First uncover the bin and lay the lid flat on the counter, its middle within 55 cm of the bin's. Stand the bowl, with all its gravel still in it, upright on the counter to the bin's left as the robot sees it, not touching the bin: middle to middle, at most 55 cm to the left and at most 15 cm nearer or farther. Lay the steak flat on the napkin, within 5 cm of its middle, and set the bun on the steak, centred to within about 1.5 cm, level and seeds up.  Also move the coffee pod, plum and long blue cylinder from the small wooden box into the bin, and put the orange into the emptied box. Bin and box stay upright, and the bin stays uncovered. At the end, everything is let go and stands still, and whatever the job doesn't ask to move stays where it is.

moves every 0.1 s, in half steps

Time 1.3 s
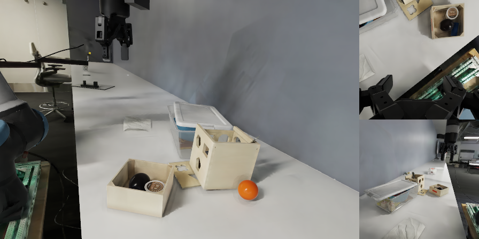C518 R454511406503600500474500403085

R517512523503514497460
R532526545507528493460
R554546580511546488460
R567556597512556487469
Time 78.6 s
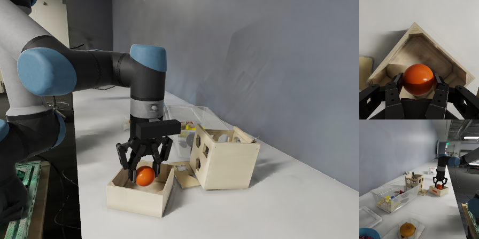C518 R482579368500600500415500448049

R497550500
R497522500
R497510500
hold
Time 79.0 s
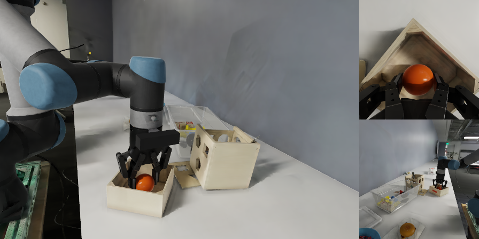C518 R482583368500600500415500448049

hold
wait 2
R497500500500500500514
R500498500500500500513
R500464500500500500513
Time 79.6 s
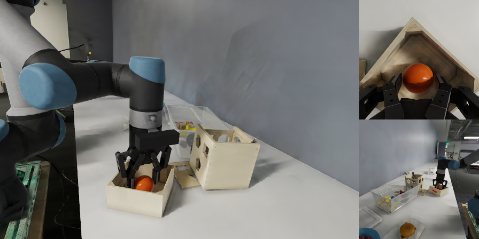C518 R481583368500600500415500448059

R500432500500500500507
R500386500
R501364499
R504372498
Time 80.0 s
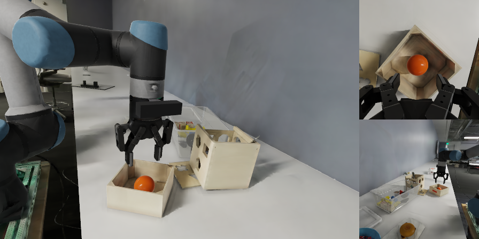C518 R481563368499600500415499448062

R503398500
R503446500
R501474499
R501496499
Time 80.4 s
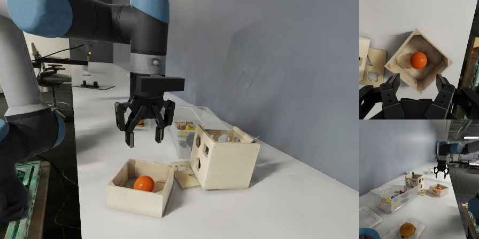C518 R481554368499600500415499448062

R501496499
R501496501
R501496501
hold
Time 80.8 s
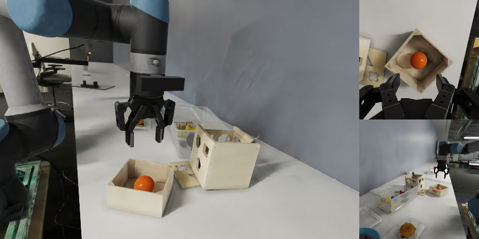C518 R481554368499600500415499448062

hold
hold
hold
hold
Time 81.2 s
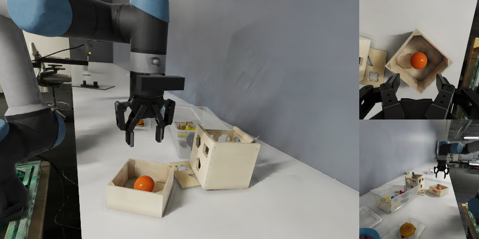C518 R481554368500600500415500448062

hold
hold
hold
hold
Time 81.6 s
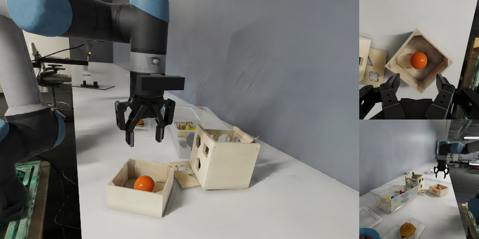C518 R481554368500600500415500448062

done
